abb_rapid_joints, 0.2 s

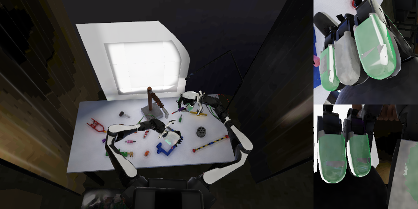R joints 5 -61 83 50 -37 -91, 478 -101 271, -49 80 -35, -85 -52 0, 18, tips 45 98 72, 49 54 77, 24 79 11, 36 79 -5, 51 78 -21. L joints 24 -86 75 -68 52 -141, 364 -75 77, 27 -22 -94, -63 -78 0, 31, tips 21 -104 68, 22 -45 71, 16 -78 7, 32 -76 -5, 50 -74 -17. Camera -192 45 1306, 56 2 -83, 3 -100 0
T_ROB_R: MoveAbsJ [5.1,-61.0,83.1,49.8,-37.1,-91.2], vmax, fine, tool0;
T_ROB_R: g_MoveTo 17.9;
T_ROB_R: Set_thumb [45.1,97.9,71.8];
T_ROB_R: Set_index [49.1,54.1,76.8];
T_ROB_R: Set_middle [24.3,78.9,10.7];
T_ROB_R: Set_ring [36.1,79.1,-5.5];
T_ROB_R: Set_little [50.8,77.7,-20.7];
T_ROB_L: MoveAbsJ [23.9,-86.5,75.3,-67.5,52.5,-141.3], vmax, fine, tool0;
T_ROB_L: g_MoveTo 31.2;
T_ROB_L: Set_thumb [20.6,-103.7,67.7];
T_ROB_L: Set_index [21.7,-45.3,70.9];
T_ROB_L: Set_middle [15.9,-77.6,7.0];
T_ROB_L: Set_ring [32.4,-76.4,-5.2];
T_ROB_L: Set_little [49.6,-74.3,-17.5];

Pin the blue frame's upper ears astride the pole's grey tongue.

T_ROB_R: g_MoveTo 0.0;
T_ROB_R: Set_thumb [45.1,98.3,71.9];
T_ROB_R: Set_index [49.2,53.9,76.9];
T_ROB_L: MoveAbsJ [24.0,-86.7,75.3,-67.6,52.3,-141.3], vmax, fine, tool0;
T_ROB_L: g_MoveTo 36.9;
T_ROB_L: Set_thumb [20.7,-103.3,67.6];
T_ROB_L: Set_index [21.7,-45.8,70.8];
